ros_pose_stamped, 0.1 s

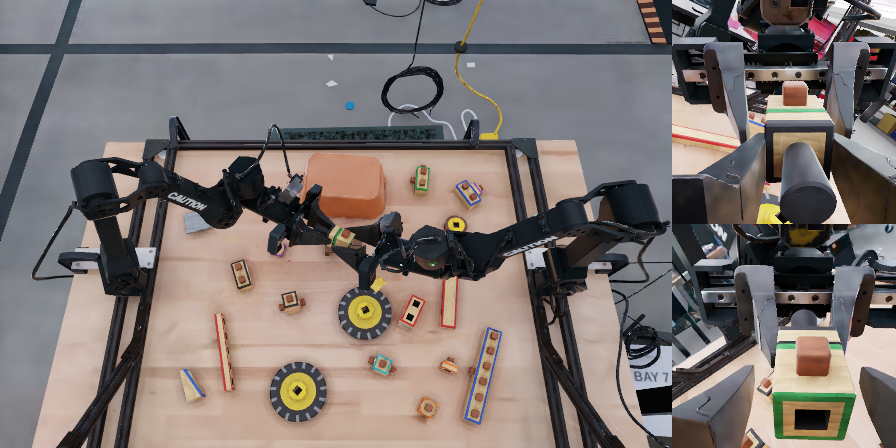R 36 -9 187, 33 92 -22, 81 -39 -44, 54. L 50 20 187, -47 -88 -1, -80 42 43, 31. Camera -298 -4 1021, 41 1 -91, 0 -100 -1
right_pose: {position: {x: 0.0365, y: -0.0085, z: 0.1873}, orientation: {x: -0.725, y: -0.289, z: -0.414, w: 0.468}}
right_gripper: {position: 0.0543}
left_pose: {position: {x: 0.0500, y: 0.0204, z: 0.1873}, orientation: {x: 0.493, y: -0.514, z: 0.221, w: 0.666}}
left_gripper: {position: 0.0311}

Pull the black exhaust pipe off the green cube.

right_pose: {position: {x: 0.0368, y: -0.0091, z: 0.1873}, orientation: {x: -0.724, y: -0.289, z: -0.416, w: 0.469}}
right_gripper: {position: 0.0138}
left_pose: {position: {x: 0.0500, y: 0.0204, z: 0.1875}, orientation: {x: 0.493, y: -0.514, z: 0.221, w: 0.666}}
left_gripper: {position: 0.0000}
